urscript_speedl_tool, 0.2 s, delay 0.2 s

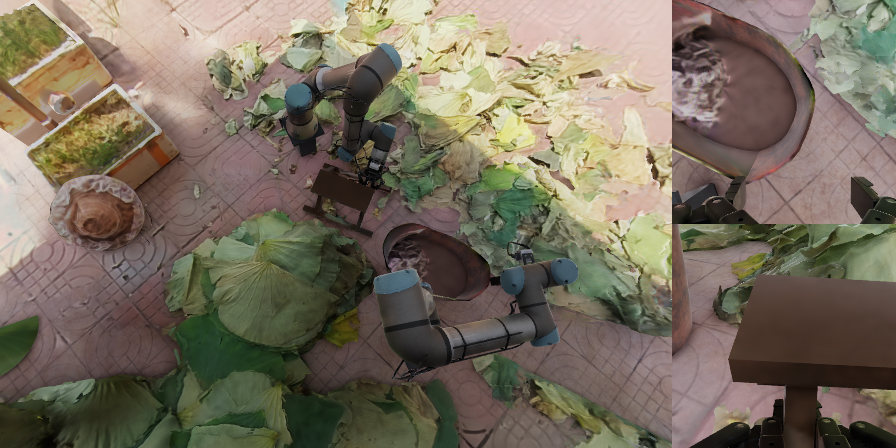R 141 1578 686, -28 68 -68, -93 -1 37, 22. L 601 1318 224, -11 99 7, 99 11 7, 87. Camera 1712, 0 95 32, 100 0 0

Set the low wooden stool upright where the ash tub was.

speedl(in_tool([0.212, 0.043, -0.106, -0.06, -0.14, 0.02]), a=5) # right
rq_move(254) # right
speedl(in_tool([0.000, 0.000, 0.000, 0.00, 0.00, 0.00]), a=5) # left
rq_move(0) # left
